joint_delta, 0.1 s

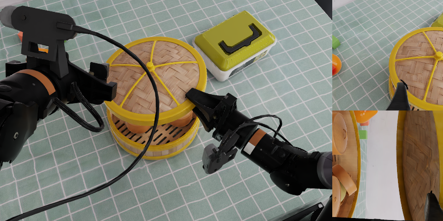R joints 26 78 -10 1 -60 -86, 303 -156 186, 90 43 0, 0 0 100, 16. L joints -41 86 -96 5 52 -5, 337 19 347, 60 -50 -63, -64 -77 0, 59. Camera 0 41 772, 45 -21 -87, -42 -91 0

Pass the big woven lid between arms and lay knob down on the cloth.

R500498499500502504484 L529479525498498497501
